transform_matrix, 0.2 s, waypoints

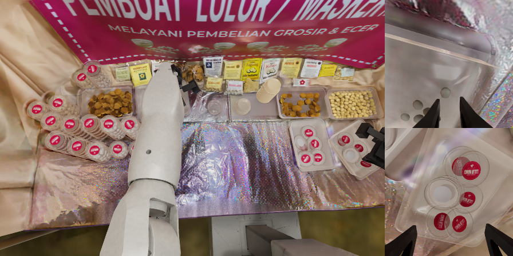R 378 -238 97, 6 -12 -99, 79 -60 12, 74. L 575 437 36, 0 0 -100, -91 -41 0, 22. Base. Camera 272 394 775, 28 -4 -96, -3 -100 3
right matrix: 0.612 0.789 0.060 0.378 0.789 -0.603 -0.117 -0.238 -0.056 0.119 -0.991 0.097; gripper: 0.074
left matrix: 0.407 -0.914 0.002 0.575 -0.914 -0.407 0.002 0.437 -0.001 -0.003 -1.000 0.036; gripper: 0.022
base: 0.000 0.000 0.000

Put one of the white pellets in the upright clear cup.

right matrix: 0.618 0.784 0.061 0.378 0.784 -0.608 -0.123 -0.237 -0.059 0.124 -0.990 0.097; gripper: 0.075
left matrix: 0.404 -0.915 -0.003 0.575 -0.915 -0.404 0.002 0.442 -0.003 0.002 -1.000 0.031; gripper: 0.021
